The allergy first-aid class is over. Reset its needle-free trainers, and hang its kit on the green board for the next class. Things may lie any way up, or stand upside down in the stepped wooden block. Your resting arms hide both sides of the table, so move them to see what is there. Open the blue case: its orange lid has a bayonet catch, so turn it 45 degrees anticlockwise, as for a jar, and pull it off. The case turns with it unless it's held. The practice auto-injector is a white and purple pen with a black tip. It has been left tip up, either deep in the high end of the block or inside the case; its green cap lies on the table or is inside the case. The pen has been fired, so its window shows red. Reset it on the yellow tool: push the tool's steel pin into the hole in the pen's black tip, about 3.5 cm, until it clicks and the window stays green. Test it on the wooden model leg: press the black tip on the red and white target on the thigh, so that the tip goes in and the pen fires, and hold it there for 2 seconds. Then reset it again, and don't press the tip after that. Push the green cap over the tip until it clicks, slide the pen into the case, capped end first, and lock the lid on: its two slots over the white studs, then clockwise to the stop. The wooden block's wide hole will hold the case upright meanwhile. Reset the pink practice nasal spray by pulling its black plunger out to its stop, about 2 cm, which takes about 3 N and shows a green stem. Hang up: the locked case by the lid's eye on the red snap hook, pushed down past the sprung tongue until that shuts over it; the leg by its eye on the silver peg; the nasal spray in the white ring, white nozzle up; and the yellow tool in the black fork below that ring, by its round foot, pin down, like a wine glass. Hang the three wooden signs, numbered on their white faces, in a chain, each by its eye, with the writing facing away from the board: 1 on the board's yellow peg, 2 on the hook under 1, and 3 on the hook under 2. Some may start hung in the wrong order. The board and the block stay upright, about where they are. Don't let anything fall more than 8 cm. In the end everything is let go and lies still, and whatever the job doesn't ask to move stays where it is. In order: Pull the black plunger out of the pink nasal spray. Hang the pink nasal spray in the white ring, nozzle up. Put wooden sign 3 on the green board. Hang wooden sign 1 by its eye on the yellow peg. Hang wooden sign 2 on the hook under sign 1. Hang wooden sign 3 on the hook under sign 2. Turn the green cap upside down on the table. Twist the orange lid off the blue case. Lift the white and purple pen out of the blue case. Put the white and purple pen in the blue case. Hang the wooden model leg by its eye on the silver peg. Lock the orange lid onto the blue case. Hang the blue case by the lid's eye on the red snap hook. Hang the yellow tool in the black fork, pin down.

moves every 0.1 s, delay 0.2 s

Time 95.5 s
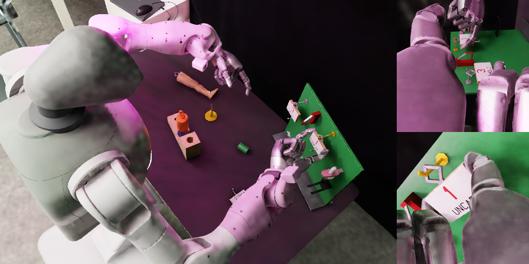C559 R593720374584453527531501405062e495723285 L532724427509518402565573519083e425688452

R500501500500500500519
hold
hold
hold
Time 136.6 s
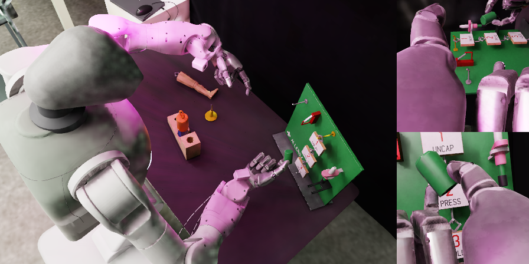C559 R572743373559423525473452417023e493726286 L532724427509518402565573519084e425688452

R465497552481482483490e516491511
R462502549479483480490e517490511
R460506545478483478490e517488511
R460510538478484476490e517487511
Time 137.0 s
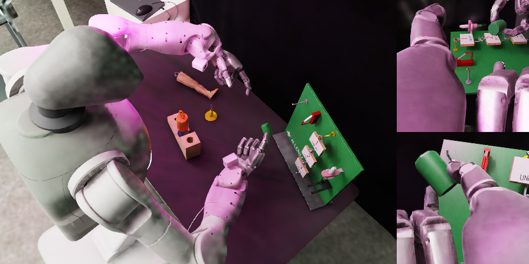C559 R556742397528425560479434427023e500722291 L532724427509518402565573519084e425688452

R462514531478484473490e517485511
R466518524479485471490e516484510
R470522516480486470490e515483510
R476524509481487469490e515482508
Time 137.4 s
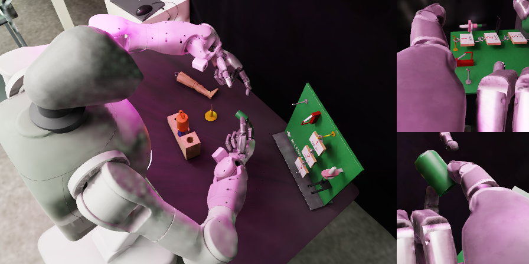C559 R536749414477453585463423448023e508715296 L532724427509518402565573519084e425688452

R483524502482488468490e514481507
R489524496484489467490e513480506
R495523492486489467490e512481506
R500521489488489468490e510481505
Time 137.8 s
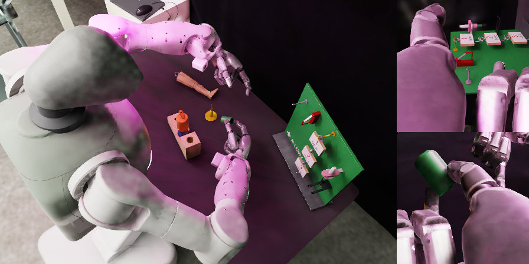C559 R528759416450492586439433458023e514708300 L532724427509518402565573519084e425688452

R505519486489490470490e509481504
R509516484490490472490e508482502
R511513484492490473490e507483502
R512511484493491476490e506484501
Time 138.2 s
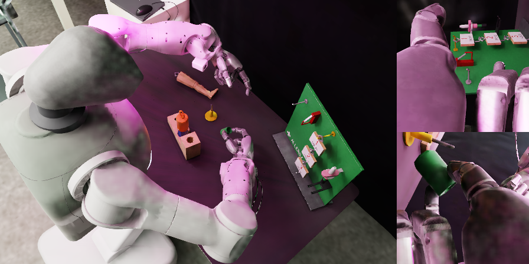C559 R528768410442534574419461456023e518700302 L532724427509518402565573519084e425688452

R512508484494492479490e505485500
R511506485495493481490e504487500
R510504487496493485490e503489499
R508503489497495488490e502492500
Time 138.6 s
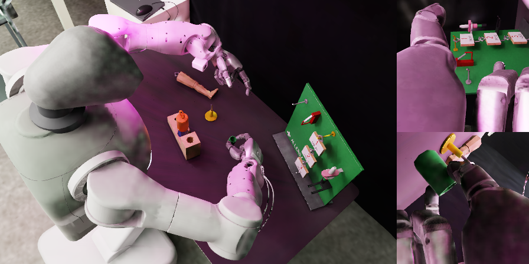C559 R533773403450561562416486447023e521693302 L532724427509518402565573519084e425688452

R506502493498497491490e501494500
R504501496499498496490e501497500
R502500498e500499500
hold
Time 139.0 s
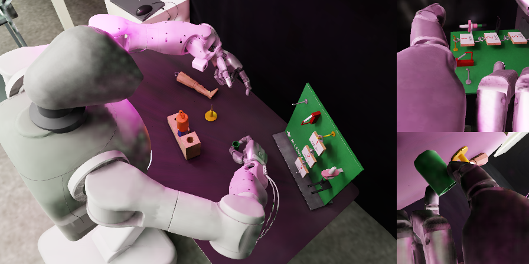C559 R536774399457571556419497441023e521690302 L532724427509518402565573519084e425688452

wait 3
R500503500
R500506500
R499506500499500500490
R500504500
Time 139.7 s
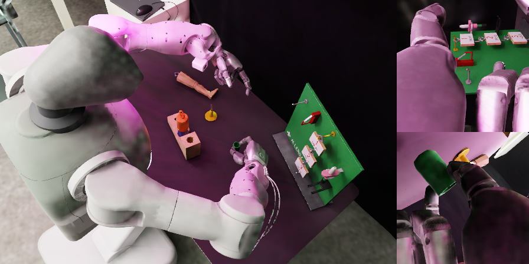C559 R536775399457571556419497441023e521690302 L532724427509518402565573519084e425688452

R501504500
R500504500499500500490
R499503501
R500504501
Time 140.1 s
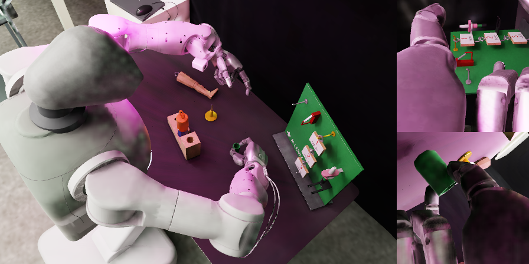C559 R536777399457572555419497441023e521691303 L532724427509518402565573519084e425688452

R500504500
R500503500499500500490
R501503500
R500503500
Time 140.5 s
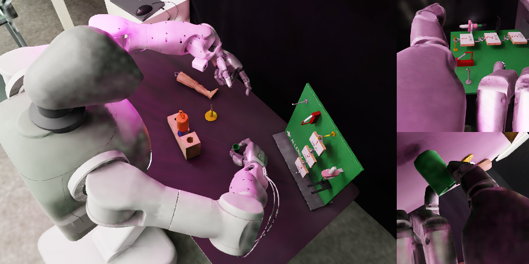C559 R536779399457572554419496441023e521692304 L532724427509518402565573519084e425688452

R499503500
R500503501
R500503501
R500503500e498506498
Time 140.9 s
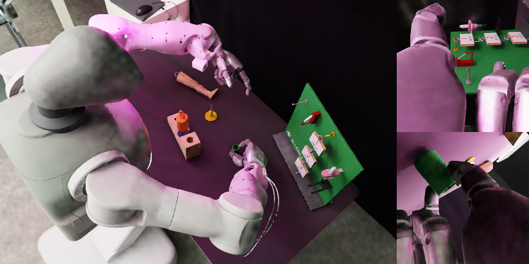C559 R536780398457573553420496441023e521692305 L532724427509518402565573519084e425688452

R500503500e498506497
R501502499
R501500500
hold
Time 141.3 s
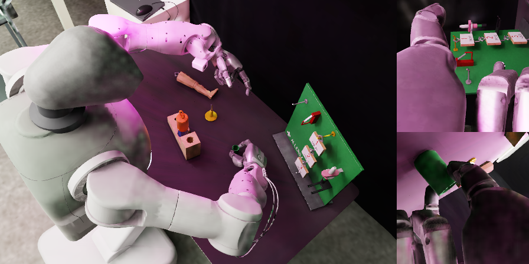C559 R536781399457572554420496441023e521694304 L532724427509518402565573519084e425688452

hold
L500500500500500500473
L500500500500500500473
L500500500500500500492
hold
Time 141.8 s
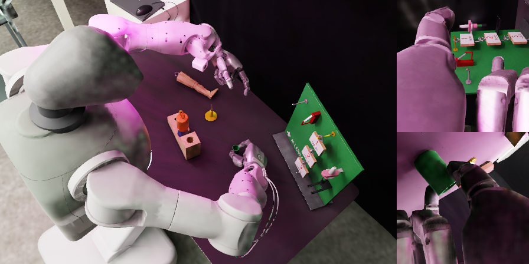C559 R536781399457572554419496441023e521694304 L532724427509518402565573519063e425688452

hold
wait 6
R500500500500500501527
R500500500500500501527
R499500500500500500520
